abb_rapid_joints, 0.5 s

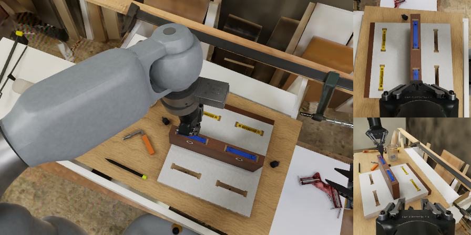R joints -56 -36 25 99 93 -14 -70, 399 -264 573, 31 76 -56, 93 -38 0, 34. L joints 78 79 -54 -94 -96 29 73, 377 56 527, 1 -24 -97, -100 -9 1, 0. Camera 167 18 1161, 34 15 -93, 42 -91 0
T_ROB_R: MoveAbsJ [-55.9,-36.2,24.6,99.1,92.8,-13.8,-70.1], vmax, fine, tool0;
T_ROB_R: g_MoveTo 33.5;
T_ROB_L: MoveAbsJ [77.9,79.1,-53.9,-94.4,-95.6,29.2,73.3], vmax, fine, tool0;
T_ROB_L: g_MoveTo 0.0;

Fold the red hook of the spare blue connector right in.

T_ROB_R: g_MoveTo 34.4;
T_ROB_L: MoveAbsJ [77.2,77.3,-52.6,-96.5,-94.4,28.0,72.6], vmax, fine, tool0;
